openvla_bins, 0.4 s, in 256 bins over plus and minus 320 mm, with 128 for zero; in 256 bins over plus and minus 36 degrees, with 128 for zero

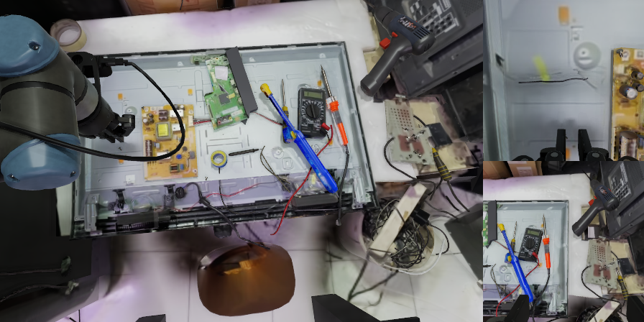R 365 -36 275, -10 -28 96, 99 -9 8, 87. L -277 -54 618, -5 24 97, 99 -8 7, 15. Camera 708, 5 -23 -97

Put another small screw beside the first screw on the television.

128 128 128 128 128 128 253 140 100 135 129 123 107 42
